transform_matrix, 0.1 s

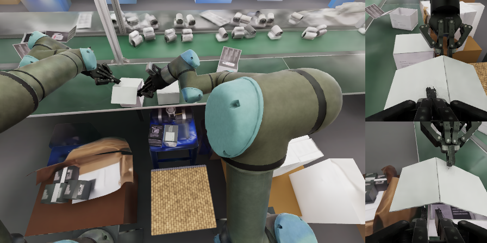R 622 135 120, 8 76 -65, 99 -11 0, 15. L 676 246 149, -9 -76 -64, -99 11 0, 0. Camera 74 9 737, 51 -8 -86, -10 -99 4
right matrix: 0.068 0.994 0.080 0.622 0.644 -0.105 0.758 0.135 0.762 0.000 -0.647 0.120; gripper: 0.015
left matrix: -0.069 -0.994 -0.086 0.676 -0.636 0.110 -0.764 0.246 0.769 0.002 -0.640 0.149; gripper: 0.000

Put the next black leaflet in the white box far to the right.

right matrix: 0.068 0.994 0.083 0.621 0.642 -0.108 0.759 0.120 0.763 0.002 -0.646 0.130
left matrix: -0.072 -0.994 -0.084 0.665 -0.637 0.111 -0.763 0.247 0.767 -0.001 -0.641 0.142
